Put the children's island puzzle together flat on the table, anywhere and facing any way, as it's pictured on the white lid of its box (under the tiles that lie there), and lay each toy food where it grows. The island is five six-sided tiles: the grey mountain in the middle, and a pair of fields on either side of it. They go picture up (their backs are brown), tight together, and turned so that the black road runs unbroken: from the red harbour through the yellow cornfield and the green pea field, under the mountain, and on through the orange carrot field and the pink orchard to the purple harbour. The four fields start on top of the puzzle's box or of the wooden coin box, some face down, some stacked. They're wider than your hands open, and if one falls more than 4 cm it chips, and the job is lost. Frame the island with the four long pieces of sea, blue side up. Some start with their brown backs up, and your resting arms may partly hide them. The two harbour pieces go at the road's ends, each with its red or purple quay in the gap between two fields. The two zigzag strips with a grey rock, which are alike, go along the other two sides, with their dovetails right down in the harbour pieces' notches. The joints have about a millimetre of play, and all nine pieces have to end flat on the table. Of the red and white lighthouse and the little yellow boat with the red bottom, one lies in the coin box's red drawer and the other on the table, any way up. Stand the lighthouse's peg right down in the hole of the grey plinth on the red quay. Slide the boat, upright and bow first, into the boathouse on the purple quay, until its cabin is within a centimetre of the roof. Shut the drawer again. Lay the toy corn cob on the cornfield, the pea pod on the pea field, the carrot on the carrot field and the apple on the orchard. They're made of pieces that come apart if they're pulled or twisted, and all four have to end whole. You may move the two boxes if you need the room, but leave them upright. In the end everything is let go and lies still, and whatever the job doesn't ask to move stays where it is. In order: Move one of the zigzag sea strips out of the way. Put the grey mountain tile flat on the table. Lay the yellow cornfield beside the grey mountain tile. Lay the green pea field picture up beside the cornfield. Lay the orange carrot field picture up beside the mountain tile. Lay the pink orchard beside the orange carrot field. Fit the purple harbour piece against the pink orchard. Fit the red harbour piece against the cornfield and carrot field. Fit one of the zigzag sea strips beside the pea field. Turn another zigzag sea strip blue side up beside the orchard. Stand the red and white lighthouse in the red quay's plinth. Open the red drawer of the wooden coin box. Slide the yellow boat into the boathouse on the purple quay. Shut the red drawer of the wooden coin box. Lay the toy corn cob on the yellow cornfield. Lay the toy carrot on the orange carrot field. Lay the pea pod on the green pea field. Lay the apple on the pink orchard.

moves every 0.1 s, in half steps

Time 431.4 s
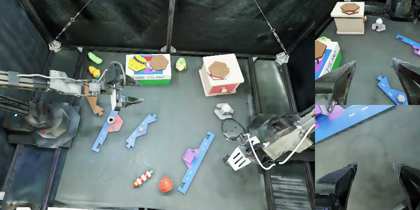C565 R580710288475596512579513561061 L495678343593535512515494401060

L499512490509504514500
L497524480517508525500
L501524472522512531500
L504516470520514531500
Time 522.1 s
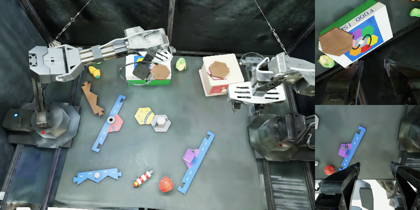C565 R577655314500600499600500496050 L497670377474589539414461533034

L448488457523534523500
L459490452523534523500
L471492447523534523500
L508494456523534523504
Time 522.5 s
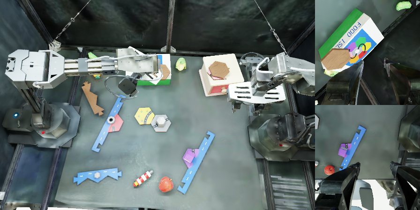C565 R577655314500600499600500496050 L491669367473579555428446543034

L538494468523534523500
L557500489525534525500
L572504500525534527500
L577514508525532525500
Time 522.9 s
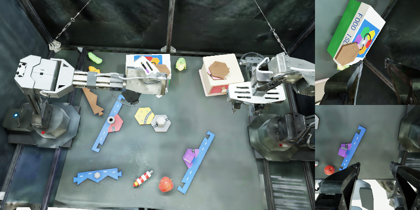C565 R577655314500600499600500496050 L500669362477568570446431549037

L575522510525532525500
L563540511525532525500
L551552511525534525500
L535564510523534525500
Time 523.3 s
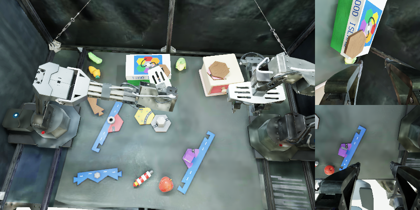C565 R577655314500600499600500496050 L510676362484555582465419548037

L523572511523534527500
L513572511523534527500
L509564512521528523500
L505552512519524519500
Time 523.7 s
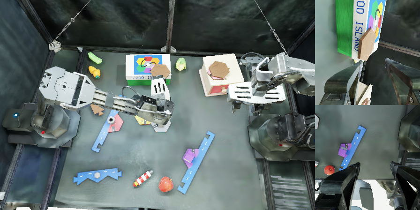C565 R577655314500600499600500496050 L512687362493545589484411543037

L505534512513516513500
L503528512511512511505
L503526510511512511505
L503528510511512511500
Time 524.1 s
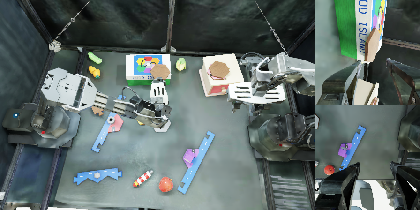C565 R577655314500600499600500496050 L512692363498540591491409540041

L503524510511510511500
L503524510511508511500
L502522508511508509500
L504522508509510510500
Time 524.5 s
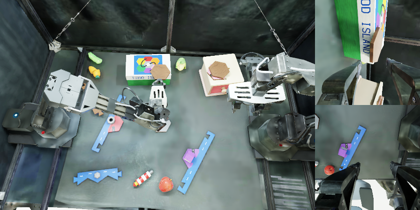C565 R577655314500600499600500496050 L512695363500537593496407537041

L502520508509510510500
L503514510506506508500
L503510510506504506500
L502508508504502506500
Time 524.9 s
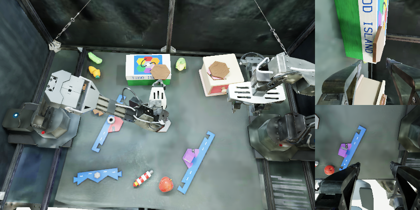C565 R577655314500600499600500496050 L512696363502536593498407536041

L502506508504502506500
L502506508504502506500
L502506508504502506500
L500504508
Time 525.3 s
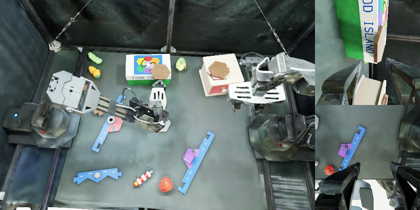C565 R577655314500600499600500496050 L512697363503535594500406535041

L500500506
L500500504
hold
hold
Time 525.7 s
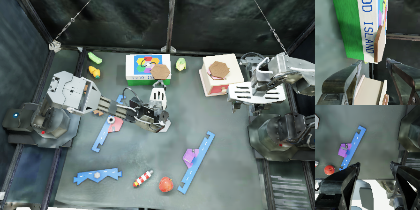C565 R577655314500600499600500496050 L512697363503534594501406534041

L501502520
L500504538
L499508552
L497512554
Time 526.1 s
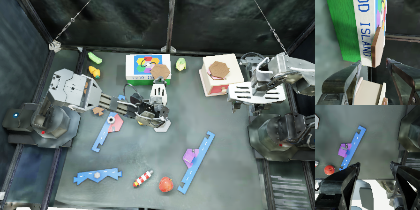C565 R577655314500600499600500496050 L513698369503534594500406534041

L496510536
L497506522
L499504516
L499504512500500500477
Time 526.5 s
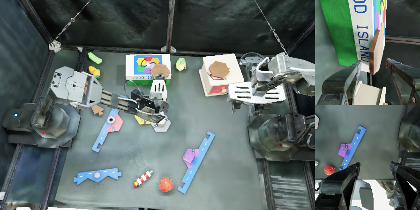C565 R577655314500600499600500496050 L513698373503534594500406534036

L496504508500500500477
L496504504500500500487
L496504502
L496502502
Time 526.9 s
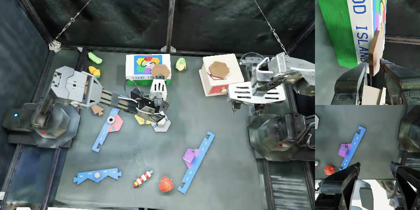C565 R577655314500600499600500496050 L513698373503533594501406533019

L496502502
L496502502
L498492502498498500493
L500484502500498500493
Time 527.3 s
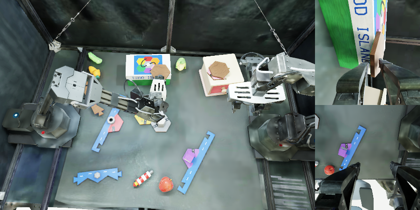C565 R577655314500600499600500496050 L512699373503534594501406534015

L500476502500498500492
L500470502500500498494
L502462502498500496487
L502462502498500496488
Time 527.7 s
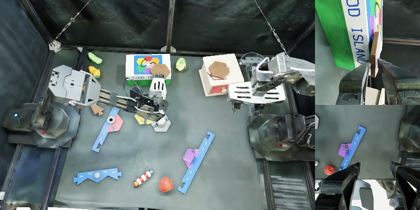C565 R577655314500600499600500496050 L512696374502533594502406533011

L502472500498498496489
L504482498500498498491
L504484496500500498492
L504488496498500498492
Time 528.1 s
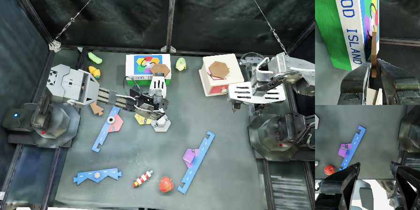C565 R577655314500600499600500496050 L512694374502533594502406533009

L504488496
L504488496
L504490496
L504492498
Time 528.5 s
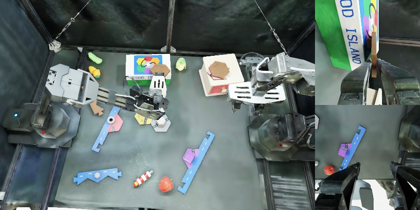C565 R577655314500600499600500496050 L512694374502534594501406534008

L504494498
L502496498
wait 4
R500500500500494500500
R500500500500490500500
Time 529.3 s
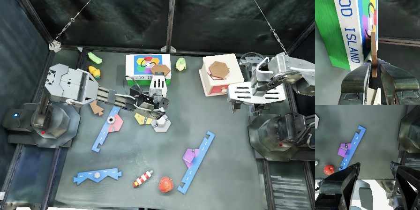C565 R577655314500600499600500498050 L512693374502534594501406534008

R500500502500492500500
hold
hold
hold
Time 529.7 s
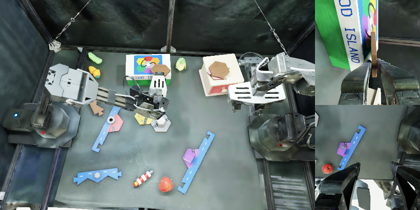C565 R577655314500600499600500500050 L512693374502534594501406534008

L500480498
L500460496
L502456470
L503466442
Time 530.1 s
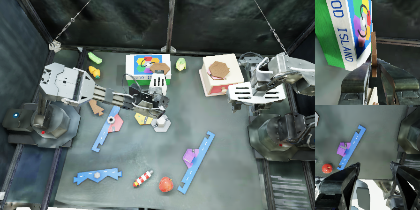C565 R577655314500600499600500501050 L512688372501534594501406534008

L504482422
L504488420
L501492434
L500492460
